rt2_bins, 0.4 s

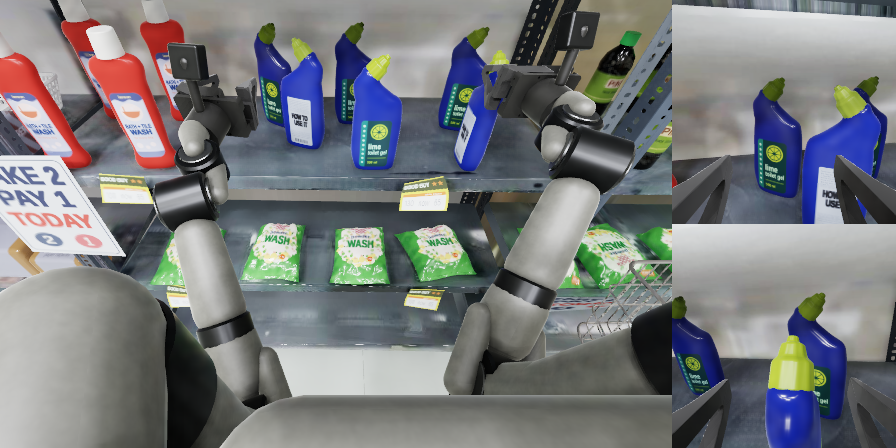R 628 -226 204, 98 19 2, 19 -98 -8, 73. L 617 227 189, 96 -19 18, -20 -98 1, 65. Base. Camera 66 60 419, 70 0 -71, 0 -100 0

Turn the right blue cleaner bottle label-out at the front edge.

0 131 124 126 151 135 182 45 128 128 128 128 128 128 67 128 128 128
